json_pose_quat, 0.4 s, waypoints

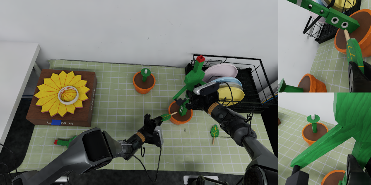R 359 -274 251, 78 35 -53, 41 -91 1, 16. L 287 -164 102, 68 -69 -25, -55 -25 -80, 6. Camera 5 -2 893, 47 -7 -88, -1 -100 8
{"right": {"position": [0.359, -0.274, 0.251], "rotation": [0.101, -0.853, -0.187, -0.477], "gripper": 0.016}, "left": {"position": [0.287, -0.164, 0.102], "rotation": [0.053, -0.501, 0.612, -0.610], "gripper": 0.006}}

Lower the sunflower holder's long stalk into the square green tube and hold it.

{"right": {"position": [0.356, -0.274, 0.242], "rotation": [0.102, -0.852, -0.188, -0.478], "gripper": 0.000}, "left": {"gripper": 0.000}}
